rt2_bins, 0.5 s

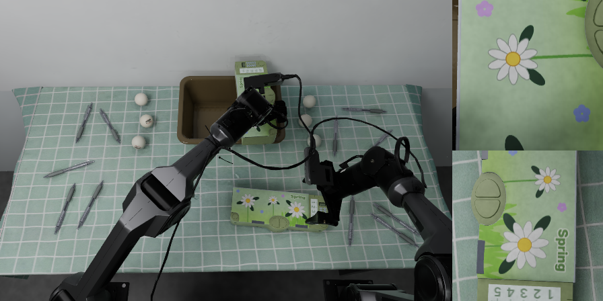R 224 -206 111, -6 41 -91, 99 -8 -10, 99. L 455 -87 130, 47 -11 -88, 4 -99 15, 93. Camera 4 12 871, 42 -2 -91, -2 -100 1

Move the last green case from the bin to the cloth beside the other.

0 128 128 128 128 128 128 0 128 128 135 128 128 128 77
